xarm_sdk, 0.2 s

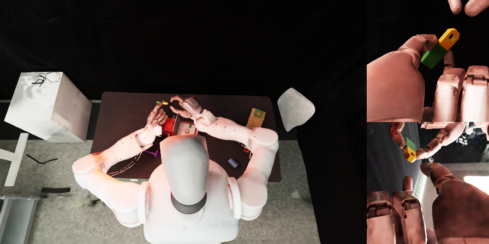R 494 60 288, 30 93 -23, -77 9 -63, 23, tips -51 -77 196, -48 -108 196, -28 -77 96, -8 -81 90, 9 -89 81. L 515 112 267, 50 -58 64, 57 -34 -75, 19, tips -50 79 193, -50 108 194, -29 79 95, -10 81 92, 9 88 82. Camera -14 21 1248, 38 -2 -92, -5 -100 0
right.set_servo_cartesian([493.6, 60.0, 288.1, -110.2, 48.0, -33.1])
right.set_gripper_position(212)
right.move_thumb(-51.1, -76.6, 196.1)
right.move_index(-48.3, -108.0, 196.5)
right.move_middle(-28.1, -76.7, 96.4)
right.move_ring(-7.9, -81.1, 89.5)
right.move_little(9.4, -88.5, 80.7)
left.set_servo_cartesian([514.7, 111.8, 267.5, -49.2, 9.4, -131.2])
left.set_gripper_position(169)
left.move_thumb(-49.6, 79.3, 192.9)
left.move_index(-49.9, 108.4, 194.0)
left.move_middle(-28.7, 78.6, 95.2)
left.move_ring(-9.7, 80.9, 91.7)
left.move_little(8.6, 87.6, 81.7)

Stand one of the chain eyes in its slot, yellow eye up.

right.set_servo_cartesian([493.8, 60.5, 289.8, -110.1, 47.7, -33.0])
right.set_gripper_position(230)
right.move_thumb(-50.7, -77.5, 195.7)
right.move_index(-48.0, -107.1, 196.2)
left.set_servo_cartesian([514.0, 110.2, 270.1, -47.5, 5.9, -131.1])
left.set_gripper_position(42)
left.move_thumb(-49.6, 79.2, 192.9)
